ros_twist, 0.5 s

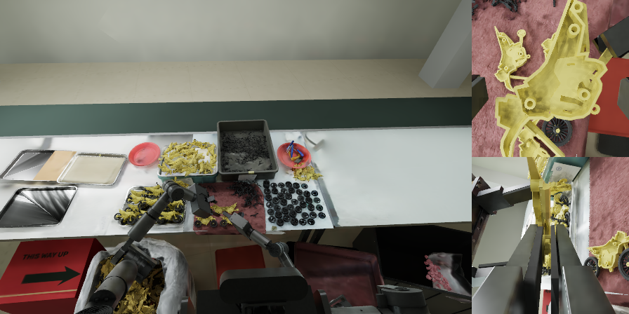R 545 67 134, 70 69 -17, 8 -31 -95, 4. L 577 114 140, 10 -62 -77, -98 -19 3, 72. Camera -98 61 1214, 69 -4 -72, -5 -100 1

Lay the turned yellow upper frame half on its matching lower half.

right_twist: {linear: {x: -0.001, y: 0.000, z: 0.001}, angular: {x: -1.42, y: -1.39, z: 0.34}}
right_gripper: {position: 0.000}
left_twist: {linear: {x: -0.010, y: 0.011, z: 0.105}, angular: {x: -0.02, y: 0.33, z: 1.16}}
left_gripper: {position: 0.060}
